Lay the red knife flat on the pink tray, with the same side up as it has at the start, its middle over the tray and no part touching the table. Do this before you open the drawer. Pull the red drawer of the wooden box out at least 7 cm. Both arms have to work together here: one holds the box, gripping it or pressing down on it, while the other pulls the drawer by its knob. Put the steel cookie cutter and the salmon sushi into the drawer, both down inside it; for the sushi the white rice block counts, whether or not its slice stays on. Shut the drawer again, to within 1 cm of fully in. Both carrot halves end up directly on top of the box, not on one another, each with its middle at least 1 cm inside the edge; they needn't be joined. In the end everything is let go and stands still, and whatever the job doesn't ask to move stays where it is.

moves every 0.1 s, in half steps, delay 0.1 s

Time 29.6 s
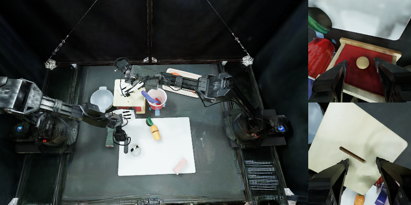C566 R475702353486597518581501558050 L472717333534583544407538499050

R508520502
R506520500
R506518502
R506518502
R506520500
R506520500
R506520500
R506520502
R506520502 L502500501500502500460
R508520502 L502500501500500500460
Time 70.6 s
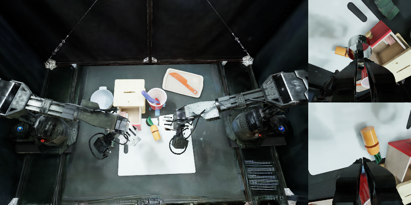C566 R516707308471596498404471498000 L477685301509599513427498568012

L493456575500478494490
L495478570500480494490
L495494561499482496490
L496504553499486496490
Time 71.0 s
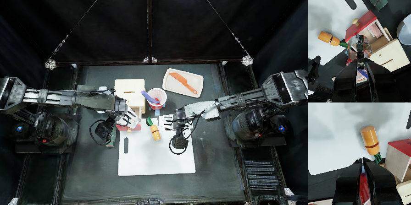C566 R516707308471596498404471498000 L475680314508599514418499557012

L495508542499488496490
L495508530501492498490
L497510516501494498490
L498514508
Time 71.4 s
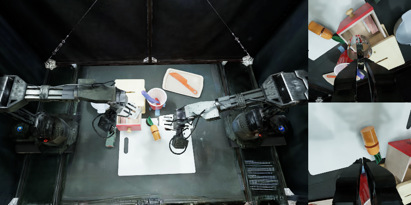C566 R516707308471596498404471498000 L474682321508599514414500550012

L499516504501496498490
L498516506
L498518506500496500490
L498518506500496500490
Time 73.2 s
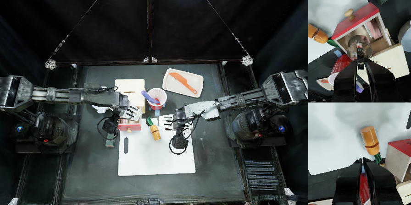C566 R516707308471596498404471498000 L475695323508599515412500547012

L506554500
L503534499
L503528499
L501528498
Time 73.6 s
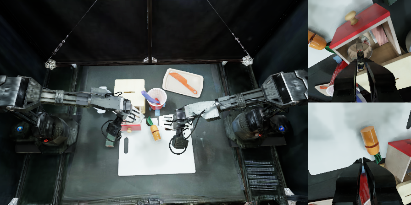C566 R516707308471596498404471498000 L476703323508599515412500547012

L498530499
L500518500
L501514498
L500514500
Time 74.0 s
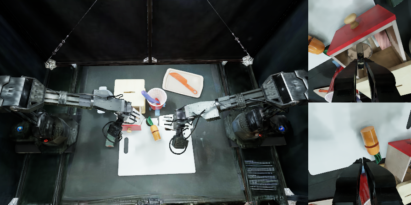C566 R516707308471596498404471498000 L476708323508599515412500547012

L500516500
L498516499
L498516499
L500514500
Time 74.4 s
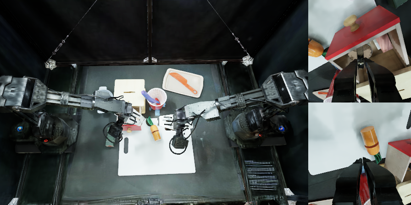C566 R516707308471596498404471498000 L476711323508599515412500547012

L500508500
hold
hold
hold
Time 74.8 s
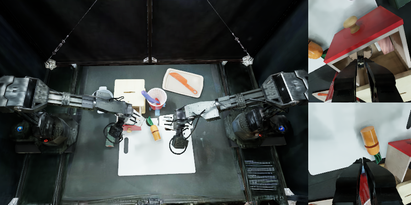C566 R516707308471596498404471498000 L476712323508599515412500547012

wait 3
L498500499500500500517
L498500499500500500517
L501500498500500500514
hold
hold
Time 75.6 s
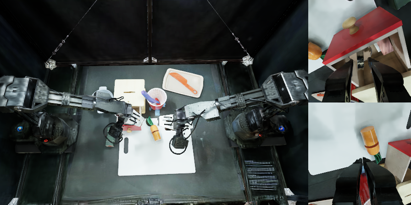C566 R516707308471596498404471498000 L476712323508599515412500547027

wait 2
L502468501
L502438501
L504440499
R477500495504502499500 L508436501498492493500
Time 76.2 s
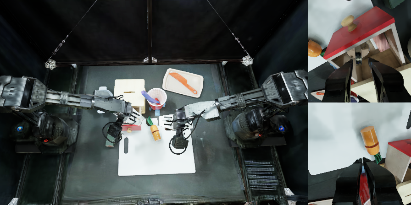C566 R516707308471596498404471498000 L475708323506599515411498546028

R454496485507502498500 L506428500497482489500
R430494476511500497500 L502430501494474486500
R421492471512500495500 L499440502495472484500
R417492471514500496500 L494450505494472486500
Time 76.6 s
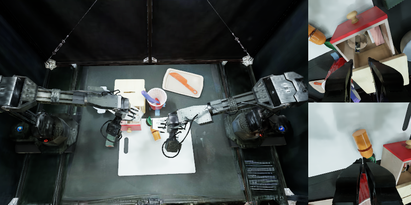C566 R508708305473596502404473498000 L474699323509599514407503536028

R443492482509500499500 L499464504497482489500
R443492480509498499500 L492468504495482488500
R432494476511500499500 L487468502495478488500
R421498471513500498500 L479468506494474487500
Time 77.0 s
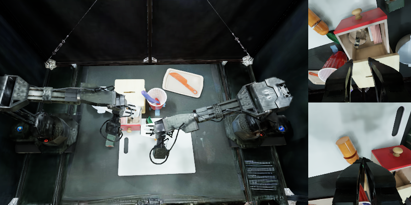C566 R498709301476597508403477497000 L473693323513598513403510523028

R444496478509500499500 L484480503494482492500
R443496482509500499500 L482482505494480492500
R429500486511502499500 L473484504494476492500
R417504484513502500500 L469480505493474489500
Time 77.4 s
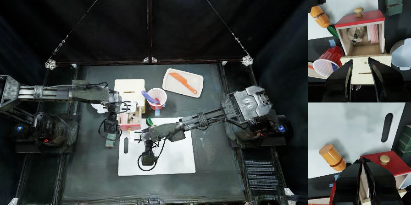C566 R487711297480597514402480496000 L470689324517598512402516510028

R441498488508500501500 L478486503494482492500
R446506504508500501500 L475488505495480490500
R443518520511500499500 L471488505491474489500
R443520526513500500500 L468486507491474489500
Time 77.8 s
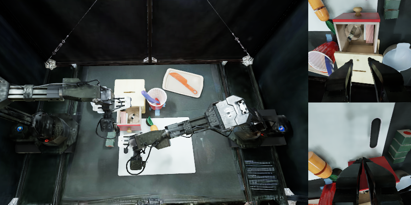C566 R478714295482596519402482496000 L466687324520597511402520498028

R461518536508500501500 L462490509489468488500
R476516549 L456492507488462486500
R484502569 L458496508487466488500
R487490580 L465500506488472490500
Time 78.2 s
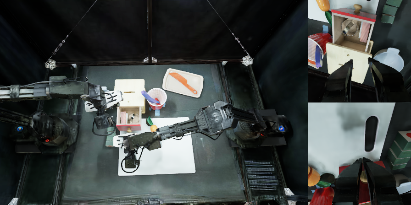C566 R472722300484596524401485495000 L458685326526596509407528475028

R493484588 L480502504494484494500
R494478591 L491502501497492497500
R495472570 L498502499
R495468563502502507500
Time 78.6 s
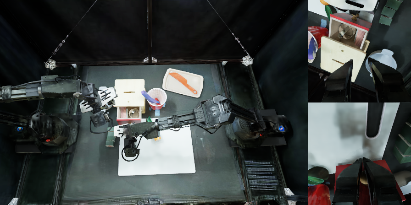C566 R472724312485596524401486495000 L454685326529595509411530466028

R494466557502500507500
R493466556502500507500
R493466548
R494468544
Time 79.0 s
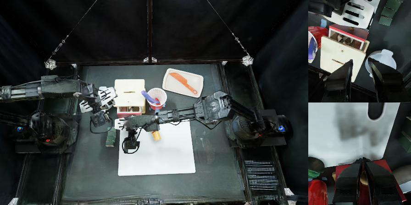C566 R471725320485596525401485495000 L454685326529595508411530465028

R494468540
R495466536
R495466536
R495468534
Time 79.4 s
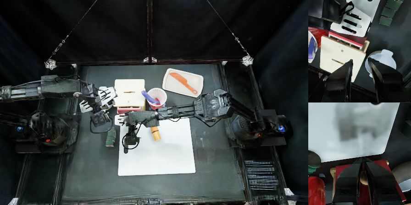C566 R471725324485596525401485495000 L454685326529595508411530465028

R496466532
R496466532
R495466530
R495466523
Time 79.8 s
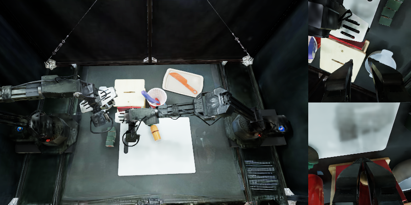C566 R471725327485596525401485495000 L454685326529595508411530465028

R494466519
R495466515
R495466515
R495466515
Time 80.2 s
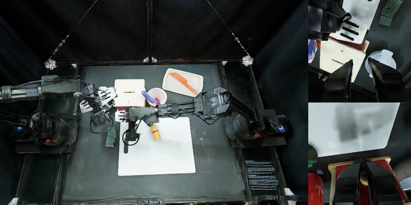C566 R471724328484596525401485496000 L454685326528596508411530465028

R496472513
R497484510
R498492506
R499494502
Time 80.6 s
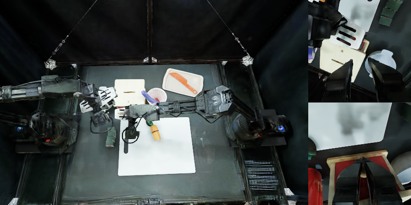C566 R471721329483595525402483496000 L454685326528596508411530465028

hold
hold
hold
hold
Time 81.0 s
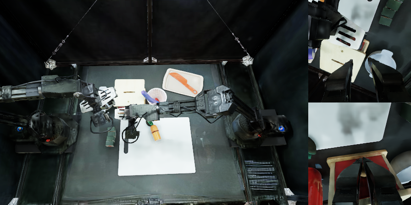C566 R471721329482595525402483496000 L454685326528596508411530465028

hold
R500484479 L502500501500500500538
R501468458 L500502500500500500538
R522460444497498497500 L500500500500500500525
R540460435494498498500 L502500501500500500506
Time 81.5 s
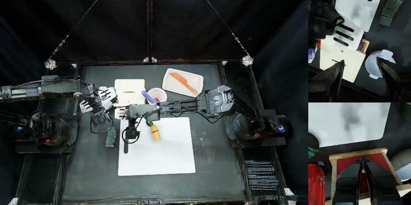C566 R472717328483595526401484496000 L454685326528595508411530465063

R552468435492498498500
R565482447491498495500
R575492461491500495500
R582496467491500495500
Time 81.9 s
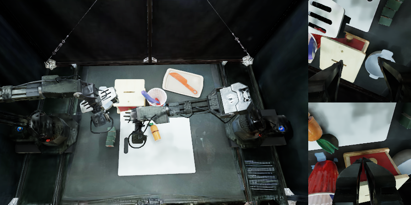C566 R481710321484596523401485496000 L454685326528596508411529465066

R586500473492500493500
R585504477492498493500
R586506479492500493500
R586508486492500493500 L514508496
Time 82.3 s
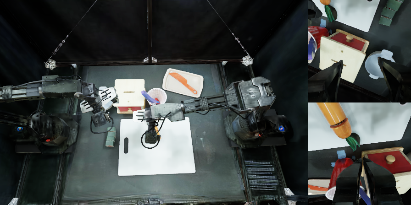C566 R495707320486597519401486497000 L454685326528596508411529465066

R588510492492500493500 L528514492499500504500
R587512498492498493500 L538518487498502506500
R586514506492500491500 L553522479498502508500
R587516511492500491500 L566528477498502508500
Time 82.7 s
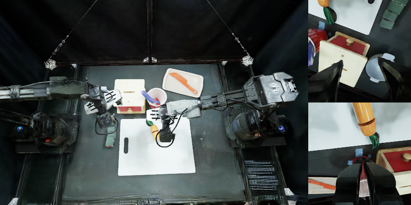C566 R510705320487598516401488496000 L458689325525597507410525464066

R587516511492500491500 L575530476498502508500
R558518504494500492500 L552518483
R555520505494500492500 L552516483501502504500
R567522509493500489500 L561522480500500506500
